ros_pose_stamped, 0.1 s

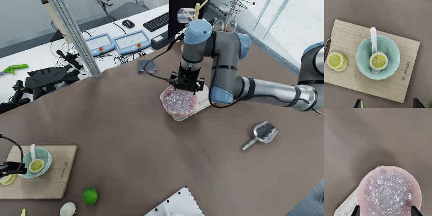R 453 -330 216, 0 0 -100, 74 67 0, 87. L 490 422 190, 1 0 -100, -27 -96 0, 87. Camera 153 -21 799, 42 -26 -87, -52 -85 0
right_pose: {position: {x: 0.4531, y: -0.3304, z: 0.2156}, orientation: {x: -0.405, y: -0.914, z: 0.000, w: 0.003}}
right_gripper: {position: 0.0871}
left_pose: {position: {x: 0.4899, y: 0.4217, z: 0.1904}, orientation: {x: -0.991, y: 0.136, z: -0.004, w: 0.000}}
left_gripper: {position: 0.0872}

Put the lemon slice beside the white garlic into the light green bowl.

right_pose: {position: {x: 0.4532, y: -0.3302, z: 0.2157}, orientation: {x: -0.405, y: -0.914, z: 0.001, w: 0.003}}
right_gripper: {position: 0.0876}
left_pose: {position: {x: 0.4877, y: 0.4212, z: 0.1954}, orientation: {x: -0.991, y: 0.136, z: -0.002, w: -0.001}}
